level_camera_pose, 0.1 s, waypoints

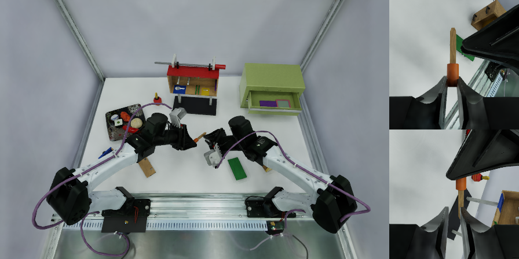R 39 759 406, -84 50 20, -37 -80 48, 18. L -16 767 397, 82 45 35, 56 -59 -58, 14. Camera 951, -1 86 51, 100 1 0
R510690352416550520463420548018 L496692349582545535556441442014

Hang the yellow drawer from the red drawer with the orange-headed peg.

R516686352417551522464420548018 L496693349582546534557441443000
